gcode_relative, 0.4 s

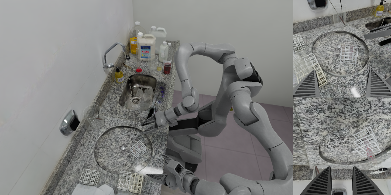R 476 250 291, 76 26 -60, -29 96 5, 50. L 360 467 319, 67 -38 -64, -50 -87 0, 118. Camera 360 724 1153, 13 -64 -75, -98 -20 0

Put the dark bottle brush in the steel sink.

T1 G91 G1 X3.5 Y-40.9 Z-0.6 A-1.0 B9.3 C-13.4 S50.5
T2 G91 G1 X0.0 Y0.0 Z0.0 A0.0 B0.0 C0.0 S120.0
